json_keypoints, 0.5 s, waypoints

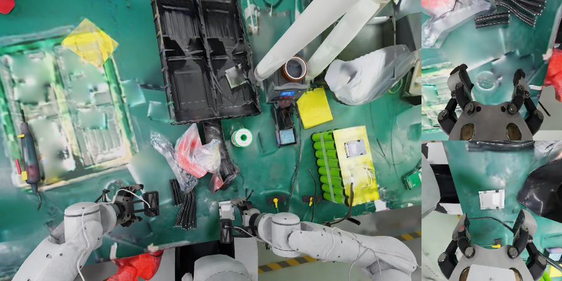R 203 -44 74, -2 34 -94, 100 4 -1, 101. L 265 290 98, 3 -40 -91, -100 -9 0, 94. Camera 444 192 965, 2 -16 -99, 0 -99 16
{"right": {"points": [204.8, -85.7, 186.3, 142.2, -46.7, 74.0, 263.2, -42.2, 73.3]}, "left": {"points": [261.7, 337.9, 207.9, 208.6, 284.6, 98.4, 322.2, 294.5, 97.9]}}

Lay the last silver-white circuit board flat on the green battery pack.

{"right": {"points": [204.1, -73.3, 176.1, 140.0, -37.0, 63.5, 261.7, -28.6, 63.0]}, "left": {"points": [264.2, 349.1, 209.7, 211.6, 296.1, 99.8, 325.5, 306.2, 99.8]}}
